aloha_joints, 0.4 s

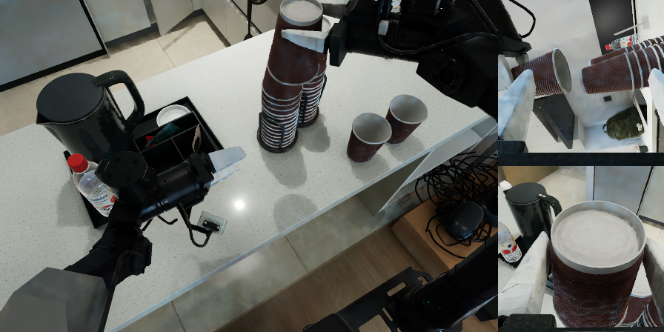R joints -4 94 -89 6 37 -8, 428 -256 411, 81 56 -19, 57 -82 -1, 66. L joints -38 125 -79 -47 -49 113, 345 -97 252, 3 -100 0, 31 1 -95, 84. Camera 81 18 736, 44 -24 -87, -47 -88 0
[-0.670, 2.183, -1.376, -0.824, -0.862, 1.969, 0.86, -0.071, 1.639, -1.551, 0.100, 0.646, -0.145, 0.67]

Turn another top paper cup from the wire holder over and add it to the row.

[-0.673, 2.178, -1.383, -0.811, -0.860, 2.436, 0.88, -0.003, 1.593, -1.474, 0.179, 0.694, -0.150, 0.63]
